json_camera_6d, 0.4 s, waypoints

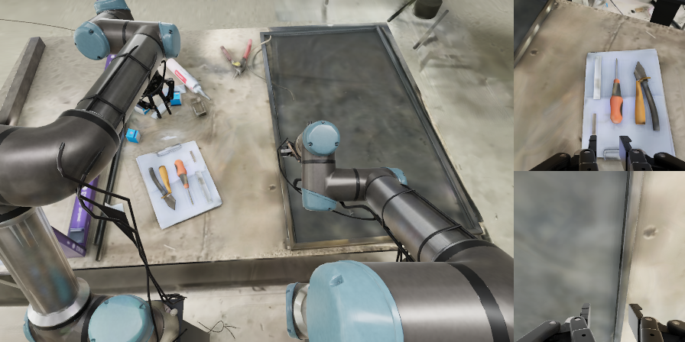R 133 -58 947, -2 4 100, -100 8 -2, 45. L -291 -185 944, 22 73 65, -90 41 -15, 28. Camera 934, -1 -53 -85
{"right": {"position": [0.133, -0.058, 0.947], "rotation": [0.081, 0.996, -0.035, -0.997, 0.080, -0.023], "gripper": 0.045}, "left": {"position": [-0.291, -0.185, 0.944], "rotation": [0.380, 0.547, -0.746, -0.898, 0.413, -0.155], "gripper": 0.028}}

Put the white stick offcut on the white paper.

{"right": {"position": [0.151, -0.065, 0.913], "rotation": [0.078, 0.996, -0.034, -0.997, 0.077, -0.024], "gripper": 0.045}, "left": {"position": [-0.291, -0.185, 0.944], "rotation": [0.377, 0.548, -0.747, -0.899, 0.410, -0.153], "gripper": 0.028}}
